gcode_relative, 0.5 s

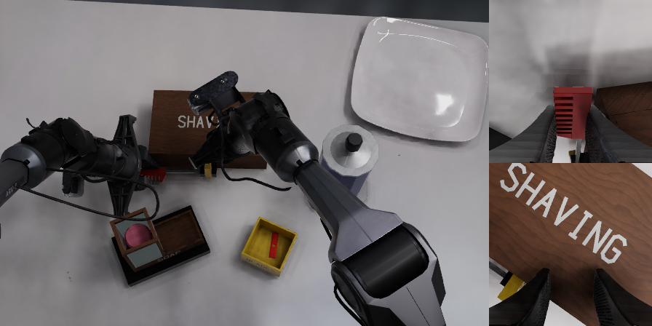R 425 22 71, 28 22 -93, 62 -79 0, 32. L 371 154 29, 19 -41 -89, 98 7 18, 22. Camera 8 -37 985, 38 3 -92, 8 -100 0

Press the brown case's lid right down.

T1 G91 G1 X0.0 Y0.0 Z0.0 A0.0 B0.0 C0.0 S32.5
T2 G91 G1 X-0.3 Y-1.9 Z-0.3 A0.0 B0.0 C0.0 S0.0
